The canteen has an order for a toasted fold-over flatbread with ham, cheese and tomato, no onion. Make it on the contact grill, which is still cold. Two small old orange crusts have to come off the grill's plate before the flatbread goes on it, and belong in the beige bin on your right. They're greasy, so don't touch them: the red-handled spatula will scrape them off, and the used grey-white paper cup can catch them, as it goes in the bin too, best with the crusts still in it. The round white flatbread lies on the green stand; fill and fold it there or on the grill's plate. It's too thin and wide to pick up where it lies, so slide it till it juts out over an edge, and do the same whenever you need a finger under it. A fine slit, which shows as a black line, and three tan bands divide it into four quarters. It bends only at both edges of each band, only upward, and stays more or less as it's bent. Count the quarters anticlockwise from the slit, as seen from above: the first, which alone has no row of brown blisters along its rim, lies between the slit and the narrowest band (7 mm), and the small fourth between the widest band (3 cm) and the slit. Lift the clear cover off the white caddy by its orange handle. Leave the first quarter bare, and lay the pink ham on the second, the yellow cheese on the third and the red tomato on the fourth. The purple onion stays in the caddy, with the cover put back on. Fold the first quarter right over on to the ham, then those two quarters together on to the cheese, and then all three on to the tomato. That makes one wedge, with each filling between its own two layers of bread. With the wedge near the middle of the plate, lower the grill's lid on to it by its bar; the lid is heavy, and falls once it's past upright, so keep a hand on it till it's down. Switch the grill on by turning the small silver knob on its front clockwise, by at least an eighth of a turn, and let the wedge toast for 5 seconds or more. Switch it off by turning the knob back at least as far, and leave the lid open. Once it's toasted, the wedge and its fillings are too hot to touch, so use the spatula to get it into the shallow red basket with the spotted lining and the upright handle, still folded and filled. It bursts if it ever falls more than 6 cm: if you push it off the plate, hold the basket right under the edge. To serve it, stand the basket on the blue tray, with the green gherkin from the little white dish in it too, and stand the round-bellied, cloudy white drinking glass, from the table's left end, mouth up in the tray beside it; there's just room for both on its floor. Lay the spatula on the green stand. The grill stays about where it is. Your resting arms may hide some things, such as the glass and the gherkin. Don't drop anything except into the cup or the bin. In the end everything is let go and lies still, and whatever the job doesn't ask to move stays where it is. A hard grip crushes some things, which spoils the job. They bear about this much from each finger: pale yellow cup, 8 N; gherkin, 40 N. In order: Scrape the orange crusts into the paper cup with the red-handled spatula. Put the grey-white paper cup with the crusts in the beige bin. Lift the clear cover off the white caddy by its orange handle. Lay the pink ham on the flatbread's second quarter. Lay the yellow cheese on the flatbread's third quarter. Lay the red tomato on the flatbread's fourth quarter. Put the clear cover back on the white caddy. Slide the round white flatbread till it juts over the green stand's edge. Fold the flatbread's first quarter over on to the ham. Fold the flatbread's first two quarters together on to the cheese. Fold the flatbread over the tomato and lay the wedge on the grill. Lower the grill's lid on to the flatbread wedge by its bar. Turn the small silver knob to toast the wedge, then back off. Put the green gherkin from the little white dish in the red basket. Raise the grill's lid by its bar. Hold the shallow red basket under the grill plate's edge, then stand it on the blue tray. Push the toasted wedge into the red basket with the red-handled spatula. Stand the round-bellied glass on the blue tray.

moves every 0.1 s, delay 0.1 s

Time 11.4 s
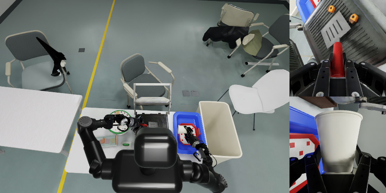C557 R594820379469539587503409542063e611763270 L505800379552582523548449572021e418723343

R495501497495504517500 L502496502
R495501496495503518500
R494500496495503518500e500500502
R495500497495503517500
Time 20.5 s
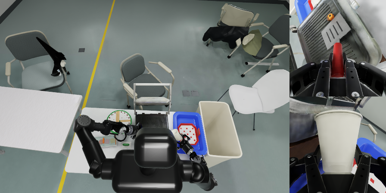C557 R578832369452525584574460555063e601771273 L507799366552581526541449576021e419717343

L527501500
L532501503
L527499500
L527500499e526497509
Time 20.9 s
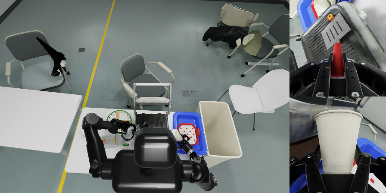C557 R578832369452525584574460555063e601771273 L518799366552581526542449575021e429719348

L532500503e533496510
L527498502
L526499501
L531499503
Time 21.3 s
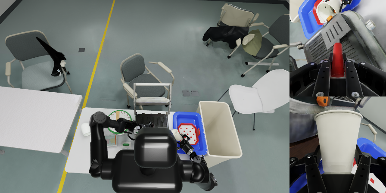C557 R578832369452525584574460555063e601771273 L528799368552581526541449576021e438718350

L517489500
L497480496e498475498
L484479499e488471495
L483480503
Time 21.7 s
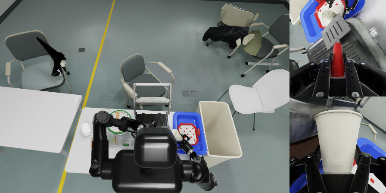C557 R578832369452525584574460555063e601771273 L530794367552582525542450576021e441714350

L484486502
L486490500
L491495499
L492497499e498486496
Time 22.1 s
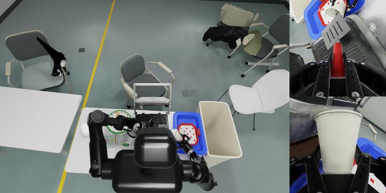C557 R578832369452525584574460555063e601771273 L525789368552581526541449575021e436709348

L492497497e498485496
L494493501
L495496500
L494498499
